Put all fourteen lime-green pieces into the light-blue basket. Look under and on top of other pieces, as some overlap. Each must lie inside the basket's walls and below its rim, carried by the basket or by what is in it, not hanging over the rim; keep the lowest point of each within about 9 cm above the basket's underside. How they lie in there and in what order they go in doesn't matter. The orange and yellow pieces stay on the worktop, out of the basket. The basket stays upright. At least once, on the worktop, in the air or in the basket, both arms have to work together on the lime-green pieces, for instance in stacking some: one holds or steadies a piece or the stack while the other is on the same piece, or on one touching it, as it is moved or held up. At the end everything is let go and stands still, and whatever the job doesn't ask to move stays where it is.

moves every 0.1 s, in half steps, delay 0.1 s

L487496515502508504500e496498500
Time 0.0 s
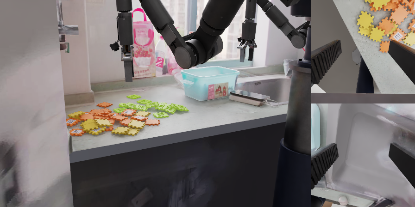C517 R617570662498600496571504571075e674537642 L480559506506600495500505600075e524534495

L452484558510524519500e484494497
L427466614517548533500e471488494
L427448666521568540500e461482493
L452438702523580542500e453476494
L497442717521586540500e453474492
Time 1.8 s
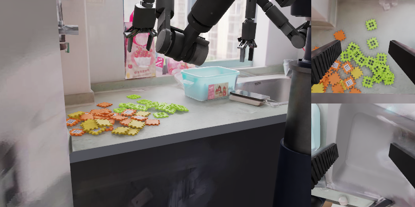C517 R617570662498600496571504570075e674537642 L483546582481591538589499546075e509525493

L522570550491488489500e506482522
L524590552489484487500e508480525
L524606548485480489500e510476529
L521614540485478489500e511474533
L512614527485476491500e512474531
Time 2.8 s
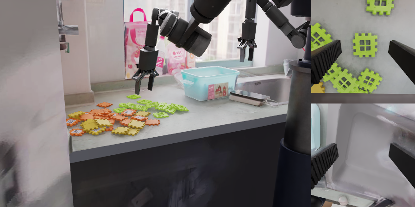C517 R617570662498600496571504570075e674537642 L487594595485598513564500577075e513515504

L498512498e502496504
hold
hold
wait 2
L506508504500502500493
L514516505500502502493
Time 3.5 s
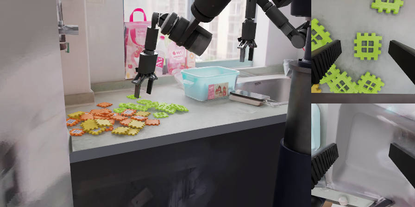C517 R617570662498600496571504570075e674537642 L486597595484598512561500579074e514514506

L512522501498500502494
L506528498
L502522500
L502516500e494496498
L500506500500502500488e492494497
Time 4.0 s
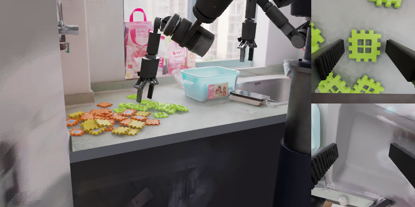C517 R617570662498600496571504570075e674537642 L489602596484598511561501579067e516515506

L496498496500502500488
L498494498500500500473
L498496498500500500483
L500484500500500500485
L500472500500500500485
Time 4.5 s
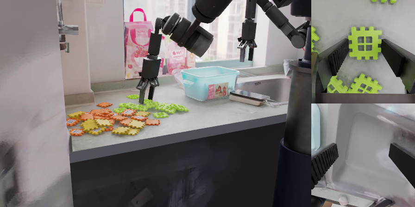C517 R617570662498600496571504570075e674537642 L490601596484598512562501578054e515514506

L511448507506510500485
L521432512512518501490
L546432522514522501490
L573436530512522501490
L585438537512522501490
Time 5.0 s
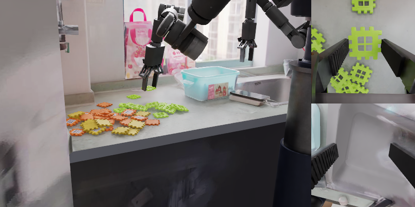C517 R617570662498600496571504570075e674537642 L495586599485597521571496570054e511516502

L590440541514524499490
L589442539514524499490
L589440537512522501490
L591440539512522501490
L592440541514524501490
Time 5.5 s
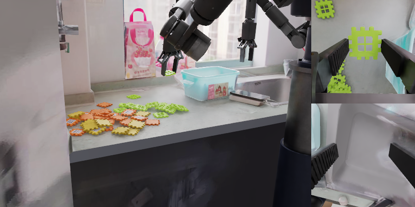C517 R617570662498600496571504570075e674537642 L518571609491594534584489554054e514516504

L589440539514524501490
L589440537512522499490
L591438539512522499490
L591436539514522501490
L581444536514522501490
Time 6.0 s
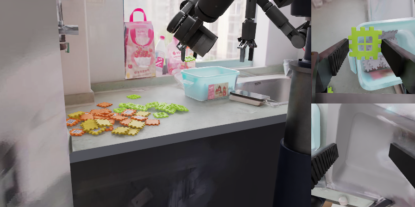C517 R617570662498600496571504570075e674537642 L541556619499589545593484534054e519513510

L573452530512524501490
L539472517506514500490
L512490505
hold
hold
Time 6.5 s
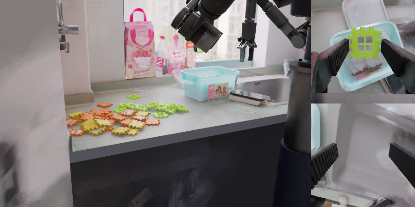C517 R617570662498600496571504571075e674537642 L553548624505586551596482520054e523511513

hold
L500526506500504502490e506514498
L510590521503512508490e523544488
L524664526501522514490e545576480
L539708513499530518490e558590471
L550698496499530518490e558582469
